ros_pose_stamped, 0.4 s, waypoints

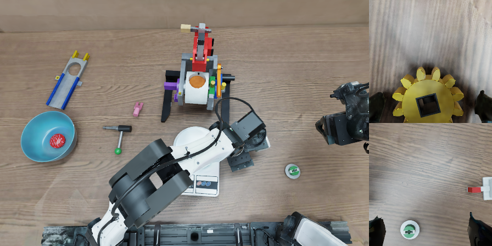R 268 -345 215, 41 9 -91, 21 -98 0, 64. L 251 -149 15, 7 -35 -93, -98 -22 1, 76. Camera 65 26 792, 35 0 -94, -3 -100 -1
right_pose: {position: {x: 0.2681, y: -0.3448, z: 0.2152}, orientation: {x: -0.972, y: -0.101, z: -0.212, w: 0.024}}
right_gripper: {position: 0.0636}
left_pose: {position: {x: 0.2510, y: -0.1494, z: 0.0153}, orientation: {x: 0.769, y: -0.612, z: 0.139, w: 0.120}}
left_gripper: {position: 0.0758}

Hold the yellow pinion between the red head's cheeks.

right_pose: {position: {x: 0.2681, y: -0.3448, z: 0.2152}, orientation: {x: -0.972, y: -0.101, z: -0.211, w: 0.024}}
right_gripper: {position: 0.0638}
left_pose: {position: {x: 0.2518, y: -0.1504, z: 0.0163}, orientation: {x: 0.769, y: -0.612, z: 0.141, w: 0.120}}
left_gripper: {position: 0.0731}
